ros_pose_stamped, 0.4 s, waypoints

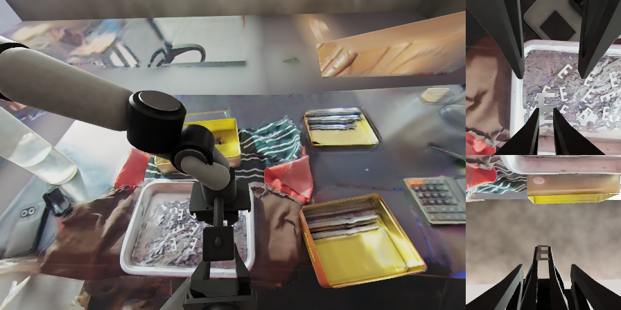R 301 57 209, 65 66 -38, -71 71 1, 43. L 340 90 204, -20 -21 -96, -71 71 -1, 12. Base. Camera 280 -4 590, 42 41 -81, 67 -74 -3
right_pose: {position: {x: 0.3009, y: 0.0566, z: 0.2086}, orientation: {x: -0.316, y: 0.767, z: 0.217, w: 0.514}}
right_gripper: {position: 0.0435}
left_pose: {position: {x: 0.3405, y: 0.0905, z: 0.2037}, orientation: {x: 0.379, y: -0.914, z: 0.058, w: 0.132}}
left_gripper: {position: 0.0125}
base: {forward: 0.0000, left: 0.0000, turn_left: 0.000}

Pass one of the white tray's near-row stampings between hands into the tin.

right_pose: {position: {x: 0.3008, y: 0.0567, z: 0.2087}, orientation: {x: -0.316, y: 0.767, z: 0.217, w: 0.514}}
right_gripper: {position: 0.0444}
left_pose: {position: {x: 0.3289, y: 0.0842, z: 0.2069}, orientation: {x: 0.378, y: -0.914, z: 0.056, w: 0.135}}
left_gripper: {position: 0.0092}
base: {forward: -0.0001, left: 0.0001, turn_left: 0.000}
